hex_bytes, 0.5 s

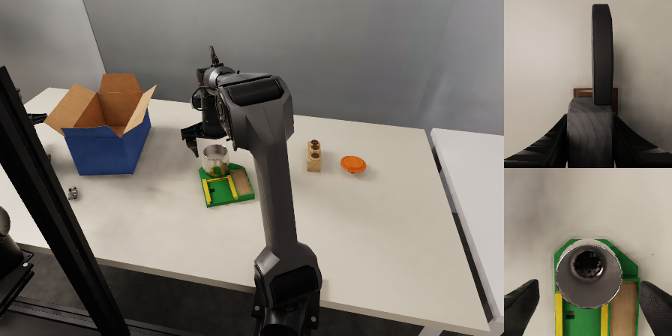R -89 536 721, -4 97 23, 97 -1 24, 93. L -613 554 764, -10 97 23, 91 0 41, 34. Camera 630, 1 64 77, 100 -1 0

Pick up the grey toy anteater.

80080080080080080011282180676780F7F2803FFF
